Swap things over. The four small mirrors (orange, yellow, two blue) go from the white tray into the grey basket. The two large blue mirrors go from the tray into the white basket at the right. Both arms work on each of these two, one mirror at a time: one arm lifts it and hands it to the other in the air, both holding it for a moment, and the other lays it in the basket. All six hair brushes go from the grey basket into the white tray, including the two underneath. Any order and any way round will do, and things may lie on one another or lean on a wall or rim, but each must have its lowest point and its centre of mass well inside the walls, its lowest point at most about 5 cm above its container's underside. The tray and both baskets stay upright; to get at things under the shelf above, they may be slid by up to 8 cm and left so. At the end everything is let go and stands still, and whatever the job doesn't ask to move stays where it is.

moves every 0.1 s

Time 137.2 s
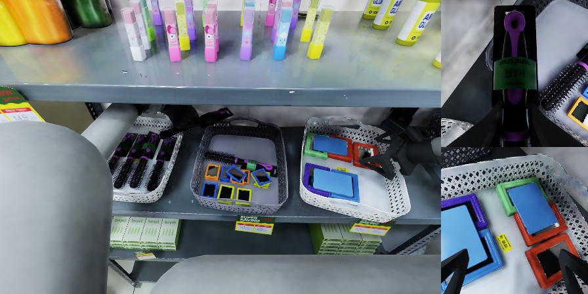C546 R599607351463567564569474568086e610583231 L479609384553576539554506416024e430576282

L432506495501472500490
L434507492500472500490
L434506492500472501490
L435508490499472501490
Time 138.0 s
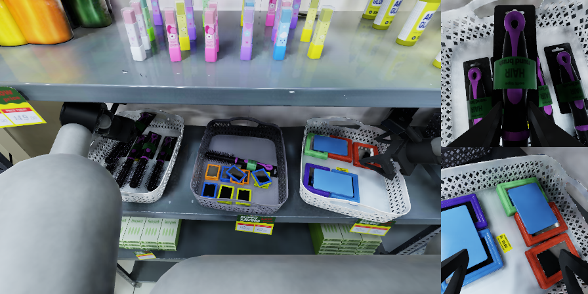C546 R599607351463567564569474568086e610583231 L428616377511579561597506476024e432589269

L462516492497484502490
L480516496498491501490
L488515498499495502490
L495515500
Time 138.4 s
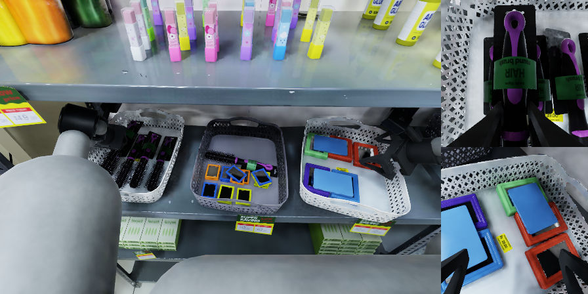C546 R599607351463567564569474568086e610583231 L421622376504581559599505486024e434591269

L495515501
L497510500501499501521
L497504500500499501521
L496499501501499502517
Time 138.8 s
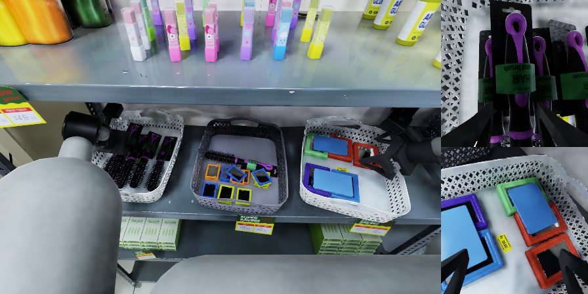C546 R599607351463567564569474568086e610583231 L421626375504581559599505486041e435592268

L496498501
L496498501
L496497501
L498498501
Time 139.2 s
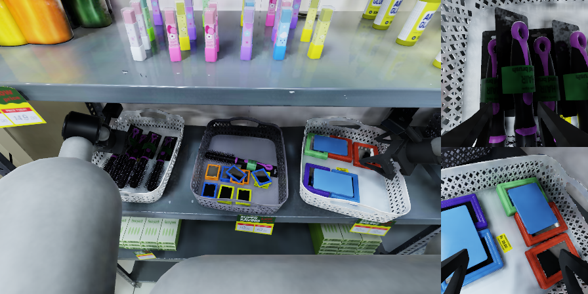C546 R599607351463567564569474568086e610583231 L420626376503581559599506487043e435593268

L499498501
hold
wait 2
L500486500
L500472500
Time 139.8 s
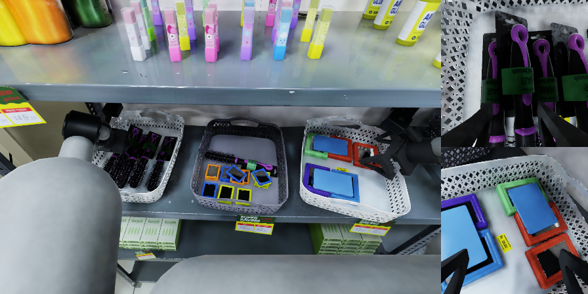C546 R599607351463567564569474568086e610583231 L421624376502581559599507487043e435592268

L506471502500502499500
L510474506501505499500
L531487509500514498500
L548496512500521497500
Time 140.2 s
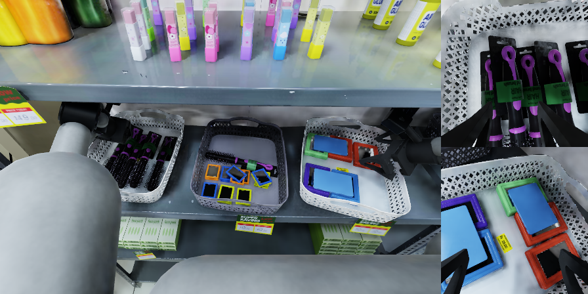C546 R599607351463567564569474568086e610583231 L428616378509580560597507476043e432588271

L561496515502527497500
L561494514502528498500
L561494510502529498500
L559494507502528498500
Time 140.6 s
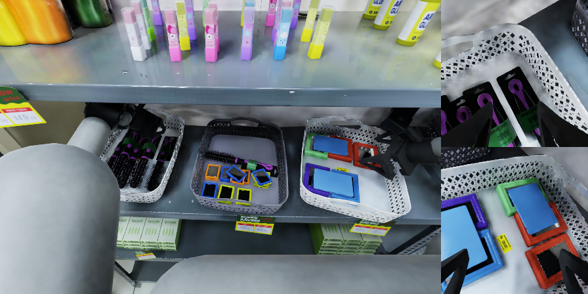C546 R599607351463567564569474568086e610583231 L454614384534577554580506441043e429583274

L556497501501527499500
L556499498501528500500
L554501494501528501500
L552504491501527501500
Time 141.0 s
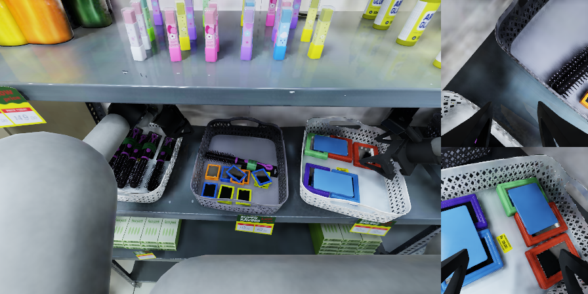C546 R599607351463567564569474568086e610583231 L478615382553575539551509414043e429579278

L551507486501527501491
L550509483500528502491
L550510478500528502494
L547508477501528502500
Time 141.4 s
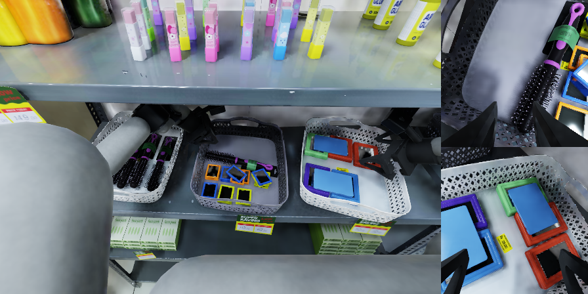C546 R599607351463567564569474568086e610583231 L498619375562576518514512402034e432576283

L544509474501528503500
L543511472501527504500
L535507477501522503500
L526505482500517502500
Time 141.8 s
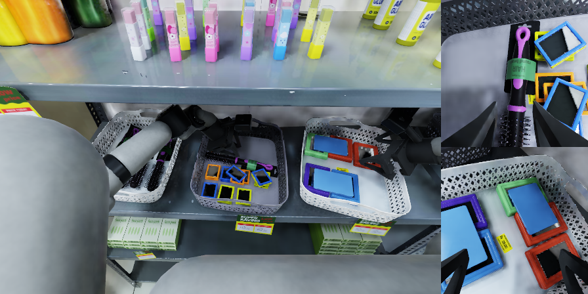C546 R599607351463567564569474568086e610583231 L515623364562578498479514403034e437576287

L511503491500509501500
L501501497
L498501499
L497501499
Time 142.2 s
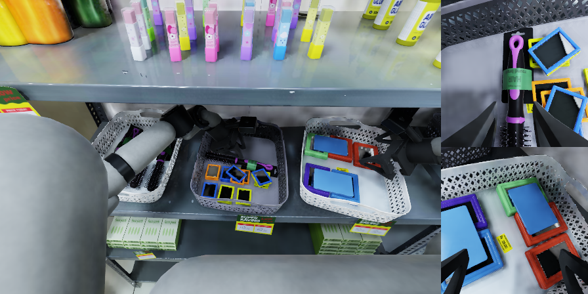C546 R599607351463567564569474568086e610583231 L517623363562578496474515405034e438576288

L497501499
L498501499
L498501499
hold
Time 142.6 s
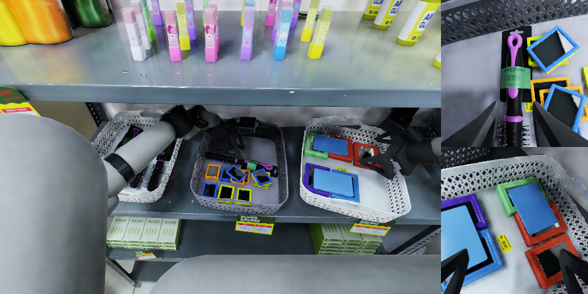C546 R599607351463567564569474568086e610583231 L516623363562578495474514404034e438576288

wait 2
L501508501
L501517502
L503525503
L505528503
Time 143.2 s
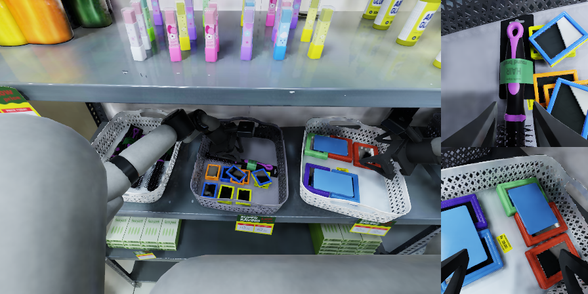C546 R599607351463567564569474568086e610583231 L516630365561579494473514405034e440578289

L505525502
L504519501
L504509501501500499473
L503503501501500499473
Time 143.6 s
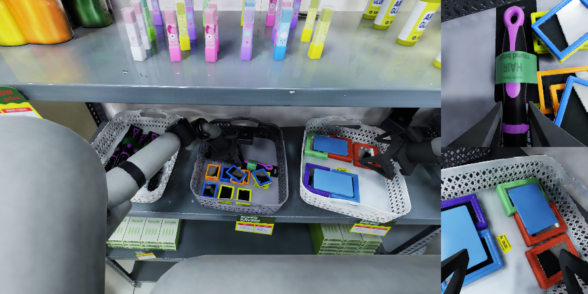C546 R599607351463567564569474568086e610583231 L517636365561579494473513405024e443580289

L502501501500499500483
L501501501500499500483
L502501500500499500483
L503494508
L505485516
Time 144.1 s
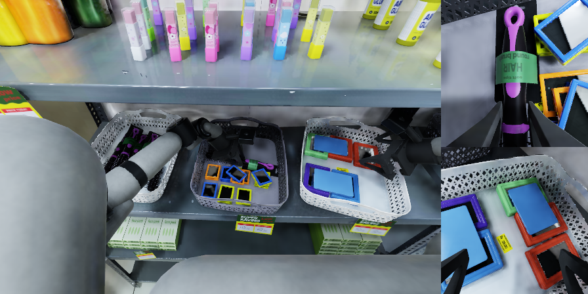C546 R599607351463567564569474568086e610583231 L518636366561579493473513405024e444579290

L504472514
L503460510
L502469506
L499486504
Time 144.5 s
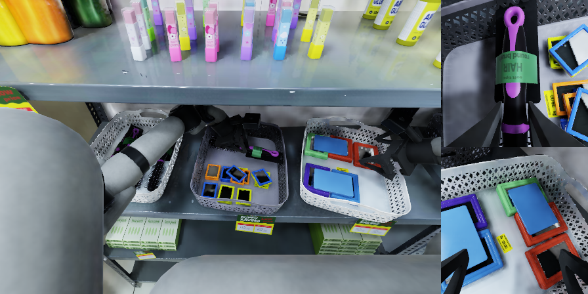C546 R599607351463567564569474568086e610583231 L520625370561579495473515405024e445576293

L497499500
L498501498
L498501498
L498500498
hold
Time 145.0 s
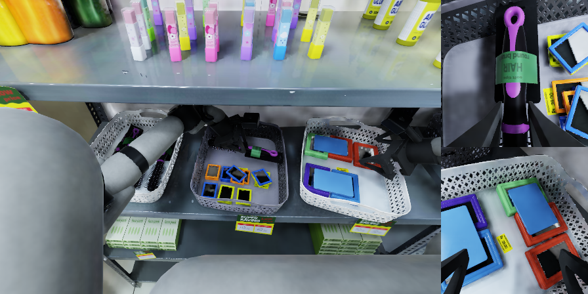C546 R599607351463567564569474568086e610583231 L519625370561579494473514405024e444576293

hold
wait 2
L498488503502495500490
L497477507504491501490
L490468511507484501490
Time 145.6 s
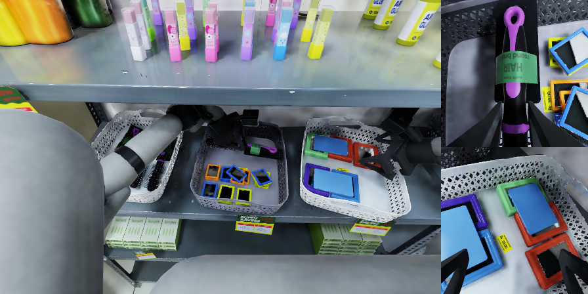C546 R599607351463567564569474568086e610583231 L518621370560580501482515403024e441576291

L482466514508479502490
L469474514508475502490
L460486513506473502490
L452497509505472502490
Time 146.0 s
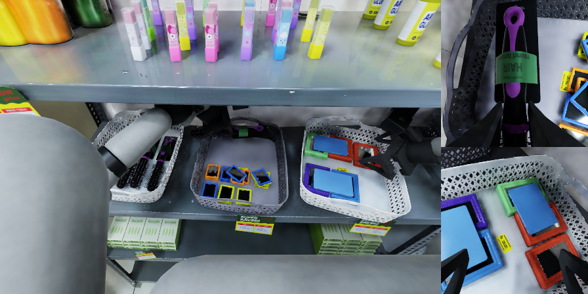C546 R599607351463567564569474568086e610583231 L505611376553580528516523404024e434575286

L449499508506472502490
L447499506506473502490
L446501505505473502490
L444502502505473501490
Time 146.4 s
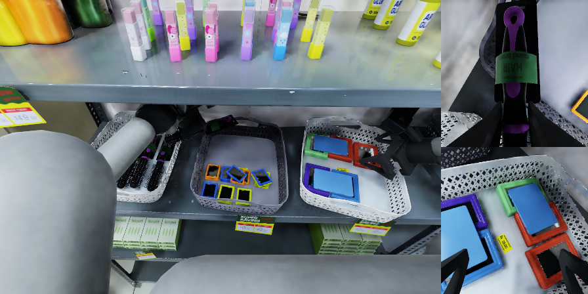C546 R599607351463567564569474568086e610583231 L486611379537579549547530417024e430579278

L444501501505473501490
L443502497503472501490
L443502495502472500490
L445502493501472498490
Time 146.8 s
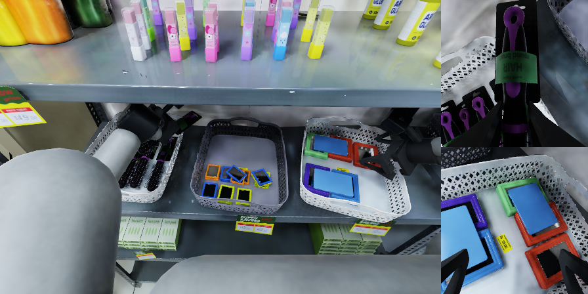C546 R599607351463567564569474568086e610583231 L459612378512577563578532446024e432587270

L446505490500473497490
L449509487498473495490
L449512485497473493490
L460513487498478494490
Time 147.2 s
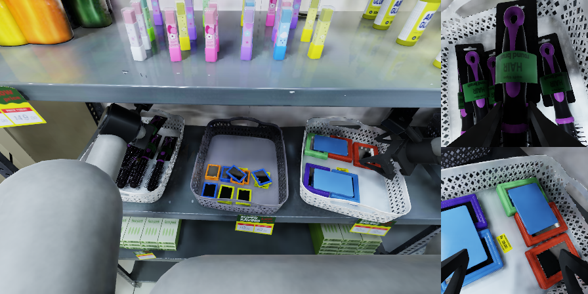C546 R599607351463567564569474568086e610583231 L441615373497579562593525473024e437594267

L468515489498483495490
L484516494499491497490
L491516497500496500490
L497515500
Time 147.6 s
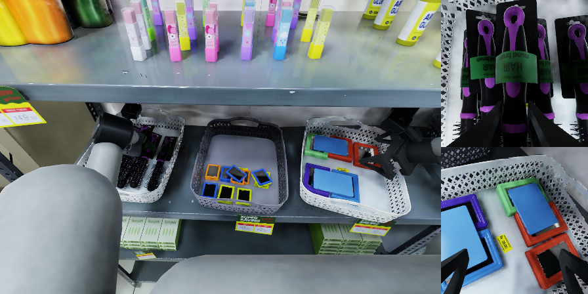C546 R599607351463567564569474568086e610583231 L432622370492581559597519487024e442598265

L497514501
L498507502501499501521
L499501502501499501521
L498497502501499502518
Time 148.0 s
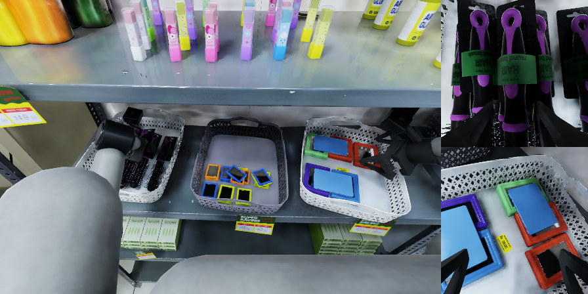C546 R599607351463567564569474568086e610583231 L433626369492581558597518488042e443600264

L497497502
L497497502
L497497502
L499498501
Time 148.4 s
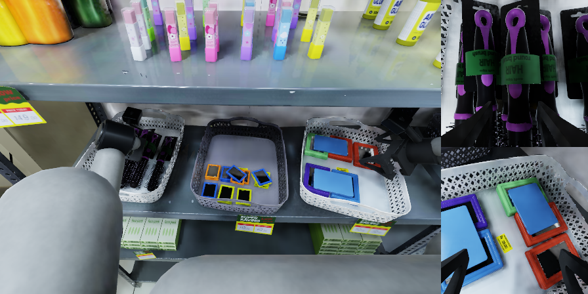C546 R599607351463567564569474568086e610583231 L432626369491581558597520488043e443600264

hold
hold
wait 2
L500487501
L500475501
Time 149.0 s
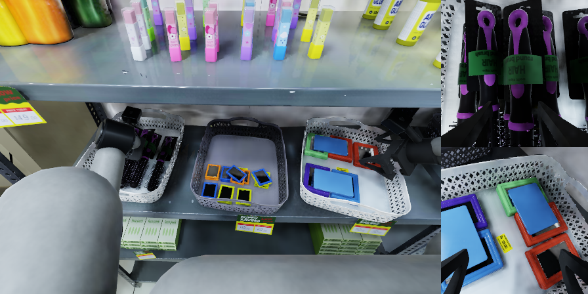C546 R599607351463567564569474568086e610583231 L431624369489580558597521490043e443600264

L502467504504502498500
L504467507509504495500
L509478503513503489508
L518487500516502484508
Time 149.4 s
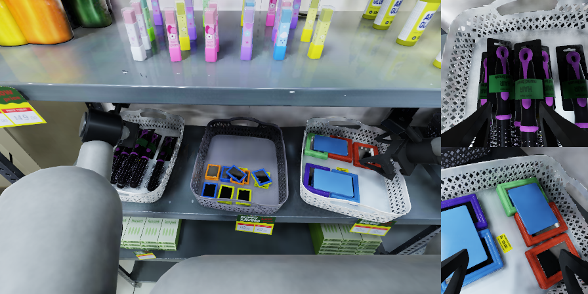C546 R599607351463567564569474568086e610583231 L431611372494573568598518490046e443599265

L525496496513501482540
L524496494510501484540
L514495496506501491527
L507497498502501496508
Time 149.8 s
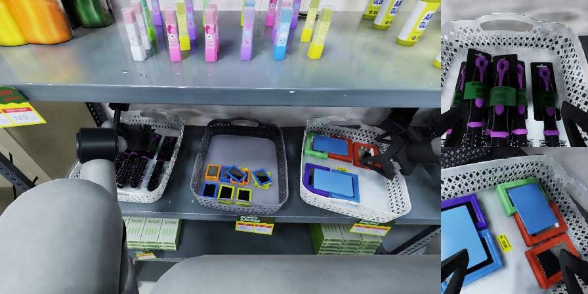C546 R599607351463567564569474568086e610583231 L438609371506562578600501491088e454606260

L503500499
L503499499
L503499499
L503499499
hold
